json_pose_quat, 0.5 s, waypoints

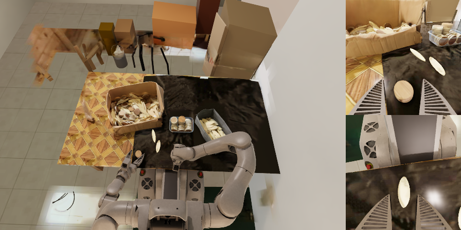R 348 -50 29, 17 -3 -98, 17 99 0, 58. L 367 246 39, 82 -23 -53, -27 -96 0, 84. Camera 12 -12 1352, 46 1 -89, 3 -100 1
{"right": {"position": [0.348, -0.050, 0.029], "rotation": [0.087, 0.084, 0.993, -0.007], "gripper": 0.058}, "left": {"position": [0.367, 0.246, 0.039], "rotation": [0.066, 0.867, -0.116, 0.479], "gripper": 0.084}}

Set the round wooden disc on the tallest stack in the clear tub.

{"right": {"position": [0.346, -0.050, 0.020], "rotation": [0.083, 0.079, 0.993, -0.007], "gripper": 0.055}, "left": {"position": [0.369, 0.245, 0.025], "gripper": 0.077}}
